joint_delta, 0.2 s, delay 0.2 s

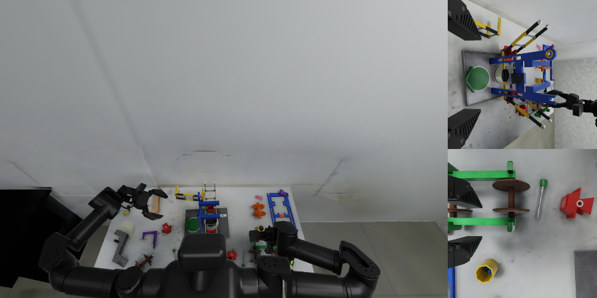R joints -49 -104 72 -160 -15 57 53, 217 -327 77, 1 0 -100, 100 -1 1, 49. L joints 102 96 97 -105 53 4 -70, 383 224 216, -3 -82 -57, -100 4 0, 107. Camera -91 -56 1232, 67 -3 -74, -2 -100 2

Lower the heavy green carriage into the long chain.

R523521520517517500477476 L500500500500500500500499
